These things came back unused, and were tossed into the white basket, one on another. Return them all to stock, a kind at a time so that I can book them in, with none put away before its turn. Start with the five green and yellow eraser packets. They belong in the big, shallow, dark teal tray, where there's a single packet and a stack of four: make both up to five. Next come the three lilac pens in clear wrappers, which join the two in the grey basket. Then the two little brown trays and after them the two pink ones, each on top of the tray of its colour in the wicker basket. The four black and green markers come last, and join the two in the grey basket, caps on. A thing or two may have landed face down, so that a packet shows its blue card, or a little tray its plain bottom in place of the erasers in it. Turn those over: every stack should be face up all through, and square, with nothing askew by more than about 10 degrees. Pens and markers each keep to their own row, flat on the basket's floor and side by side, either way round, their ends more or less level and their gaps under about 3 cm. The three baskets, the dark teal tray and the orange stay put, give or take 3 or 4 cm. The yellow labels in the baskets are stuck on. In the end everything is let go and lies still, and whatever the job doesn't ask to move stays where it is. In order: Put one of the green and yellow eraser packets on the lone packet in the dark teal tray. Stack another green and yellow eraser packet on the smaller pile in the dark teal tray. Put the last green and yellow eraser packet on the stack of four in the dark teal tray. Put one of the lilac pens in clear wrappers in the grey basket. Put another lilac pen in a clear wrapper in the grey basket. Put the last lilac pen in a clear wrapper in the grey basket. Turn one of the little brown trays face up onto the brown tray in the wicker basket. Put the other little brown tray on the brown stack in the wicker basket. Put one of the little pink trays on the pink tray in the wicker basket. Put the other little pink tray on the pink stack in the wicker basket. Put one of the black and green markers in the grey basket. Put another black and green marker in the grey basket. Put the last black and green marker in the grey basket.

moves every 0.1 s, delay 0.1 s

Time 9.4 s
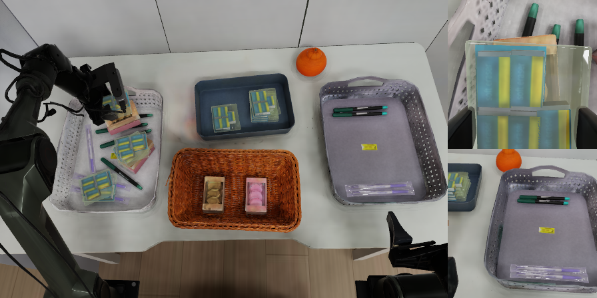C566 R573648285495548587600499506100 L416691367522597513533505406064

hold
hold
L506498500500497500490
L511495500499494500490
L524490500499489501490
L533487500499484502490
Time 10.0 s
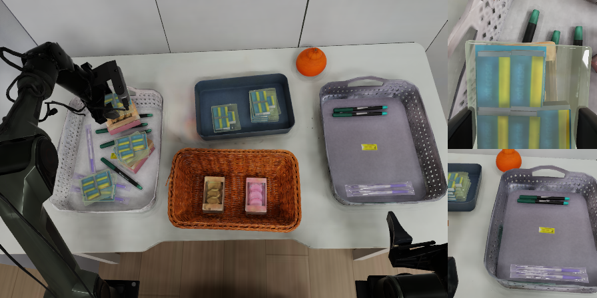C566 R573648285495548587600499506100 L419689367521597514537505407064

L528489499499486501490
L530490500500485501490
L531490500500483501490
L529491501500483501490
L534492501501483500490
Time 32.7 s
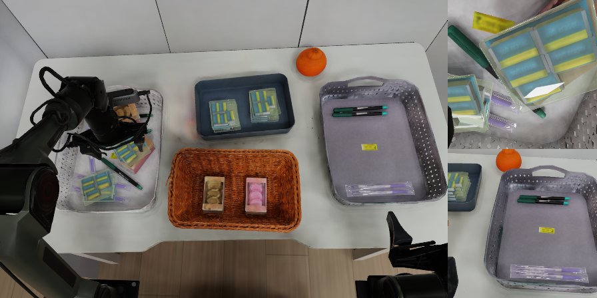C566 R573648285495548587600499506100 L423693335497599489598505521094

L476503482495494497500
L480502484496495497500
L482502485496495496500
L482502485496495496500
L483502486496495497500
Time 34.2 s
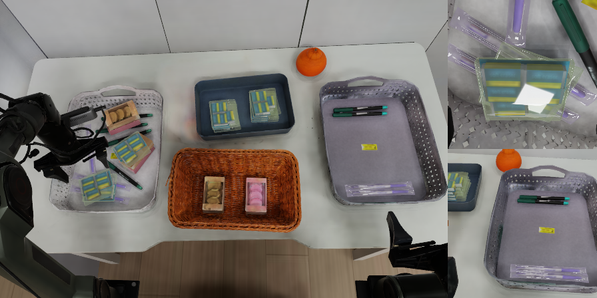C566 R573648285495548587600499506100 L404696325505598481593502536094

L502500495498499498500
L502500496498499498500
L502500496
L502500496
L501500497
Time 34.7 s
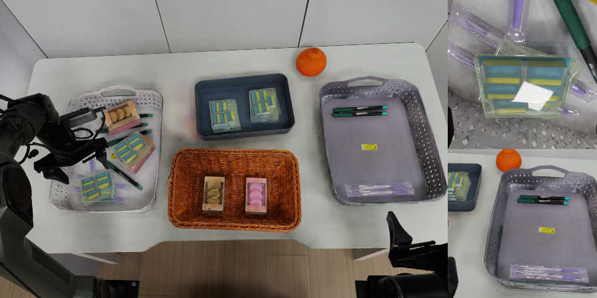C566 R573648285495548587600499506100 L404696324506598480593501536094

hold
hold
hold
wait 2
L501503499499500500506
L501506497498500499506
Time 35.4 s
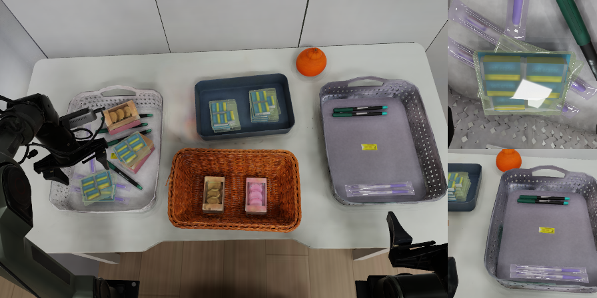C566 R573648285495548587600499506100 L404696324507598479593501537095

L502513494495500498500
L504519492493500498500
L504522491492500498500
L504523491492500498500
L503521494495500498500
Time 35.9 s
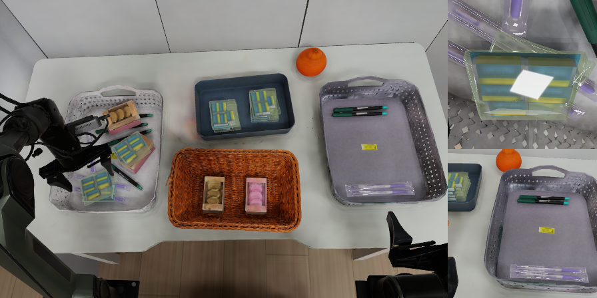C566 R573648285495548587600499506100 L405701321509596473593501536099

L502519497
L501515501
L500511503
L500507503
L500504503
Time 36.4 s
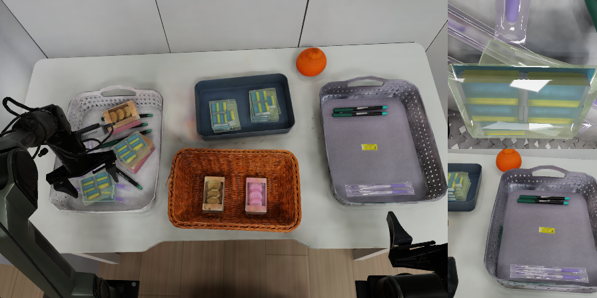C566 R573648285495548587600499506100 L406708319511594468593501536099

L500503502
L500502502
L500502502
L500502503
L500502502
hold
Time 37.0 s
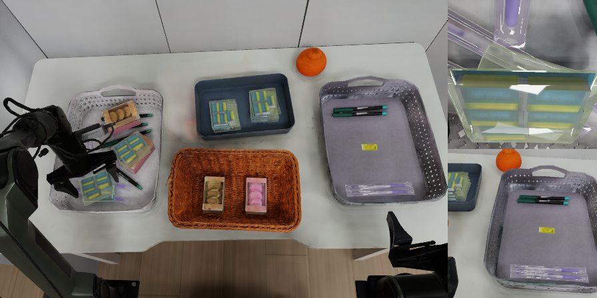C566 R573648285495548587600499506100 L406709319511594468593501536099

L499500501500500500469
L500500500499500500469
L500500500499500500482
L500499500500500500493
L499499500500500500493
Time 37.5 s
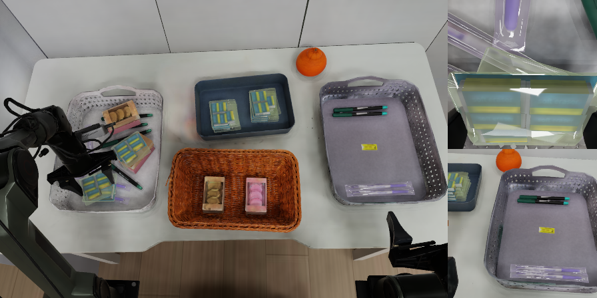C566 R573648285495548587600499506100 L406709319511594469593501537076

L499500500500500500493
L500495500
L500491500501500501490
L500483500502500501490
L499474501504500502490
L499474501504500502490
L499477500504500501490
L499486499
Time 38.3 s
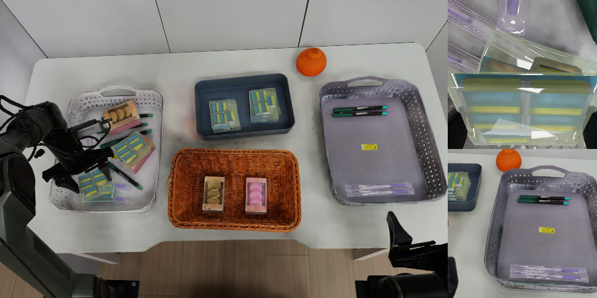C566 R573648285495548587600499506100 L406703320510595471593501536076

L499491499
L500494499
L500495499
L500495499
L500495499
L500496499
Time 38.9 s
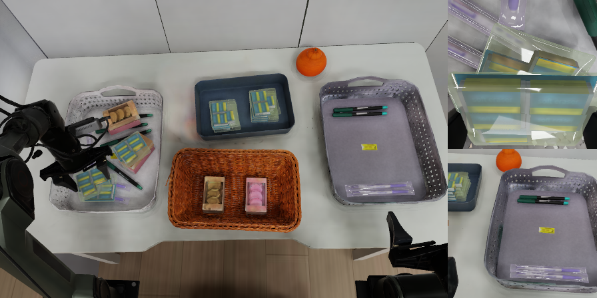C566 R573648285495548587600499506100 L406701320510596473593501536076

L500498499
hold
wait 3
L503496502501498501490
L507491504503496502490
L516481510506491503490
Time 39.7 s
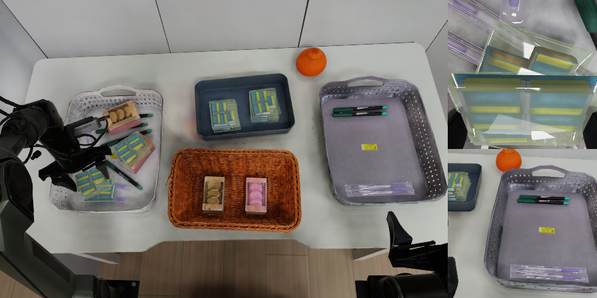C566 R573648285495548587600499506100 L406700320510596474593501537076

L525474516509487504490
L535470522511483503490
L542470525511480502490
L543477527509481500490
L542483529507482499490
